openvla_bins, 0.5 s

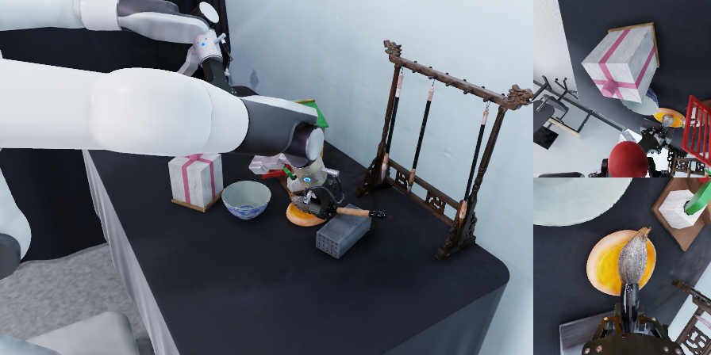R 135 70 959, 33 53 78, 45 -82 36, 22. L -93 -148 985, 28 92 -29, 65 4 76, 56. Camera 621, 0 -84 -54

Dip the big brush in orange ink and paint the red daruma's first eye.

127 115 121 122 131 120 37 128 128 128 128 128 128 169
